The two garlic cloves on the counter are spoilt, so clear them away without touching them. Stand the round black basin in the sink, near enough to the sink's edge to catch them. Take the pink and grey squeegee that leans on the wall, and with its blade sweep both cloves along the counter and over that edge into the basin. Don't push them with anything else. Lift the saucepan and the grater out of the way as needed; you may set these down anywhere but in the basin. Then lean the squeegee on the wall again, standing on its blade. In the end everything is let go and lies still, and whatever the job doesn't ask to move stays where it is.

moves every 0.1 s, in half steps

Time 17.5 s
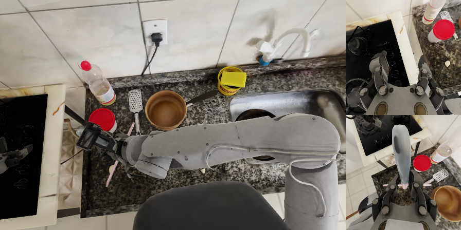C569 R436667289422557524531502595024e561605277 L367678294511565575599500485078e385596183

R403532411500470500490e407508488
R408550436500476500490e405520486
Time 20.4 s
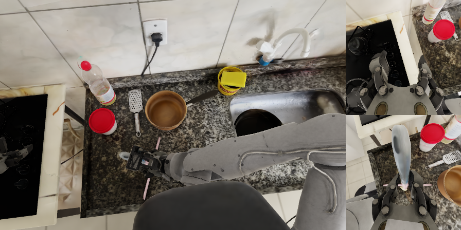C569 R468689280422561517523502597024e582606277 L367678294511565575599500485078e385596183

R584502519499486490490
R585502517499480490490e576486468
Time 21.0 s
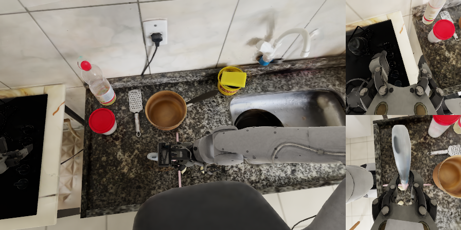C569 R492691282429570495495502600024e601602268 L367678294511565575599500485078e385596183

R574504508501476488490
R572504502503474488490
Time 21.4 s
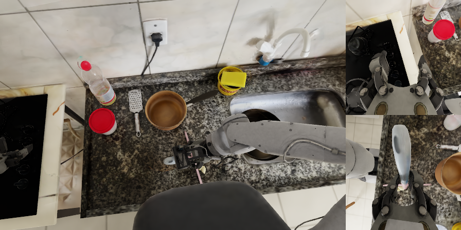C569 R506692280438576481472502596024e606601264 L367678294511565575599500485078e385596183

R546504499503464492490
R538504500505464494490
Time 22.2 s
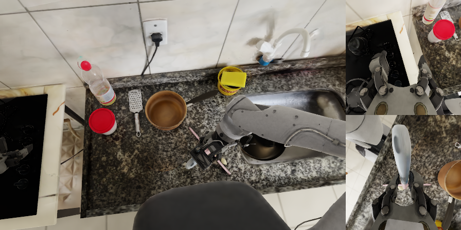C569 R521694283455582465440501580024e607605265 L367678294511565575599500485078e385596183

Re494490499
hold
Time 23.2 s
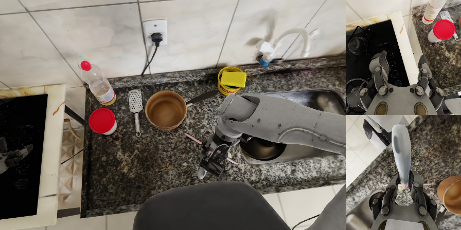C569 R529695280473585455416502554024e597596266 L367678294511565575599500485078e385596183

R543502573502502496490
R546498614498532500490
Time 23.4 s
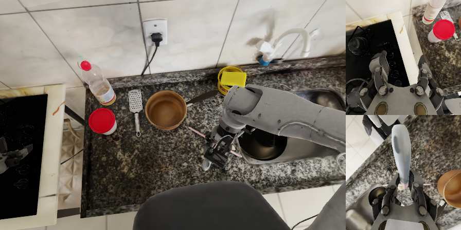C569 R533694288472585456418502557024e596597267 L367678294511565575599500485078e385596183

R550496632493552505490
R569496642495562506490
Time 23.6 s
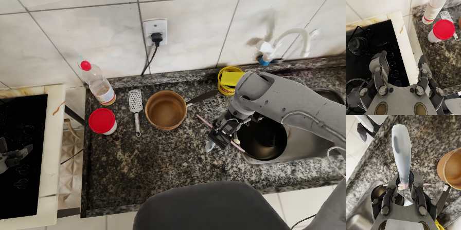C569 R538694302461583461431502572024e596599268 L367678294511565575599500485078e385596183

R582498635493564505490e484514514
R589498588495550506490
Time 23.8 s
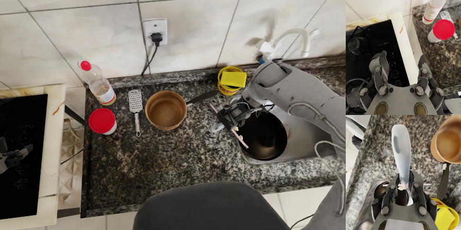C569 R547693314451581468448502585024e596600269 L367678294511565575599500485078e385596183

R588500544498536504490
R556472506495530508490
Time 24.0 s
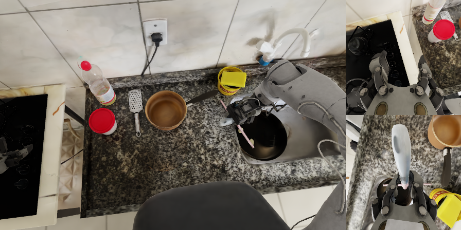C569 R554692317447580473458503591024e599600267 L367678294511565575599500485078e385596183

R527446491497526508490e510450461
R500418482499532510490e496422445
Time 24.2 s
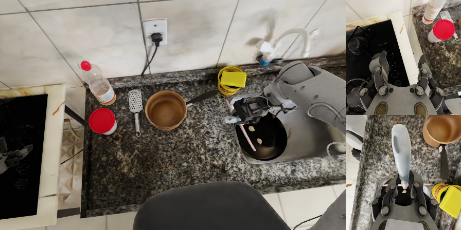C569 R556686316440577478468503595024e600595263 L367678294511565575599500485078e385596183

R490406479499540510490
R463408486499544510490
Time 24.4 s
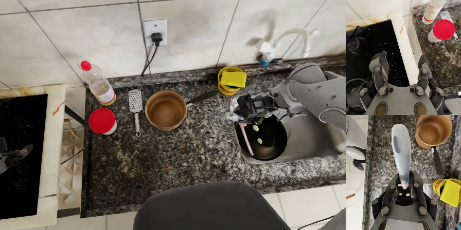C569 R553677315434574488484502599024e598586256 L367678294511565575599500485078e385596183

R438418495499546510490
R427436508501544508490e400424455
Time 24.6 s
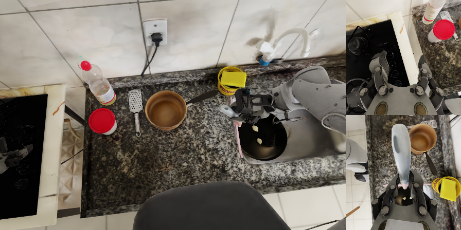C569 R545668316429570500502502600024e591578251 L367678294511565575599500485078e385596183

R428448518501544508490
R428466531501546506490
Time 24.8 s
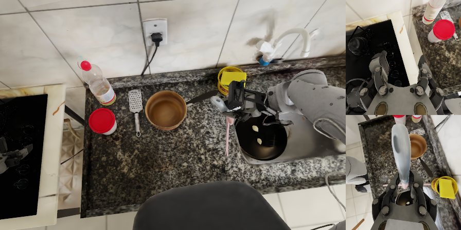C569 R537663319427567513519502598024e580572248 L367678294511565575599500485078e385596183

R429478543504546504490
R430492553504544504490e409488486
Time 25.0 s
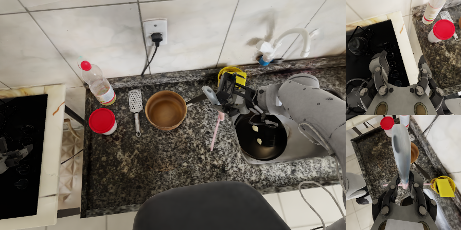C569 R530660325428564527536501593024e569570246 L367678294511565575599500485078e385596183

R431500561504544504490e430498493
R429500567503544506490
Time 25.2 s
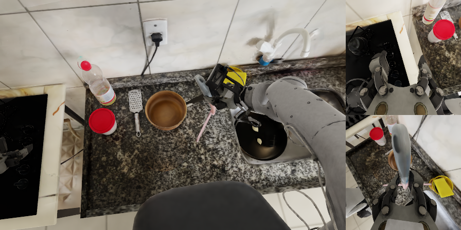C569 R524659333432561541553501585024e562570245 L367678294511565575599500485078e385596183

R428504569504544504490
R438508572504544504490e466512513
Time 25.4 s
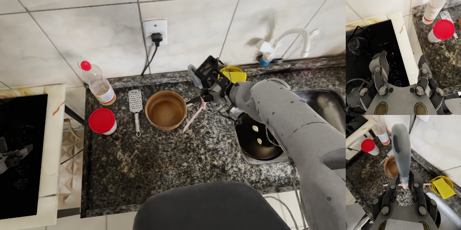C569 R518660341440560553567501574024e555571246 L367678294511565575599500485078e385596183

R446506577504544504490e492514523
R455502582503546508490
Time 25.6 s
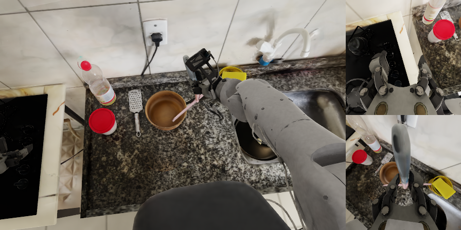C569 R514660349450558564579501561024e554573248 L367678294511565575599500485078e385596183

R461504586505544507490
R472512590506544503490e489538549
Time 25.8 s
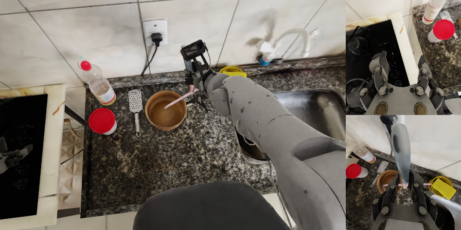C569 R511660359461555574589501546024e551576252 L367678294511565575599500485078e385596183

R480514592506544503490e496548560
R485512585503542506490
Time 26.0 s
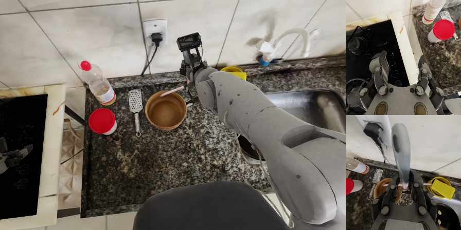C569 R511661369474553580595501530024e550581257 L367678294511565575599500485078e385596183

R488512577504538504490
R486510555502526502490e492548541
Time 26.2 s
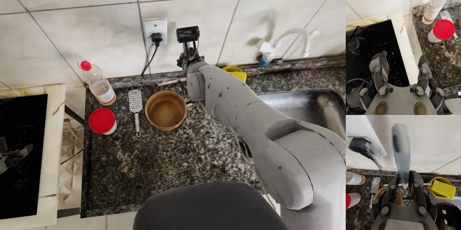C569 R510662376484552584598501518024e548586262 L367678294511565575599500485078e385596183

R486508537502516502490e506538535
R494504519500508504490
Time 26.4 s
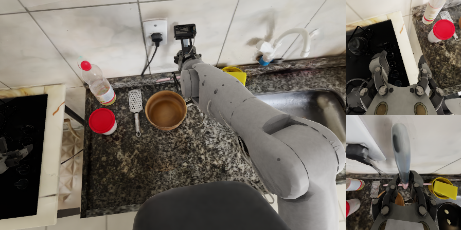C569 R509663379488552585599502513024e548589265 L367678294511565575599500485078e385596183

R497502508
hold
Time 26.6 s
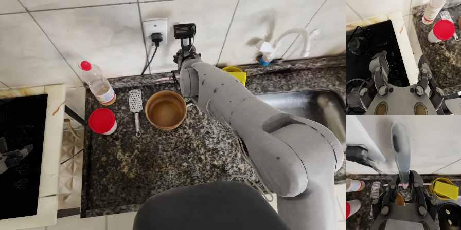C569 R509663379488552585599502513024e548590265 L367678294511565575599500485078e385596183

hold
hold
R500524502
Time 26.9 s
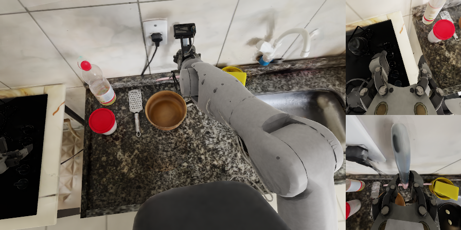C569 R509663379488552585599502513024e548590266 L367678294511565575599500485078e385596183

R500550502
R500584498
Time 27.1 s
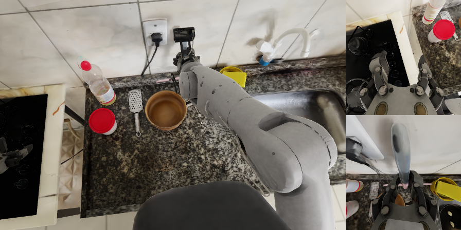C569 R509669380488551585599502513024e548593268 L367678294511565575599500485078e385596183

R500600500496500500490e516556542
R498592504492500499490e518558540
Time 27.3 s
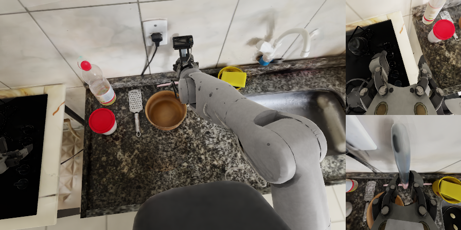C569 R509679380488553584599501513024e549598271 L367678294511565575599500485078e385596183

R499576508490500503490
R499548514490500501490
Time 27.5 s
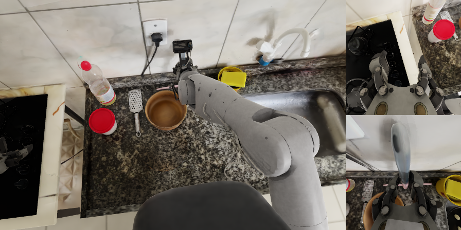C569 R508685381488556582599503513024e550603274 L367678294511565575599500485078e385596183

R499536514490500499490
R499516510
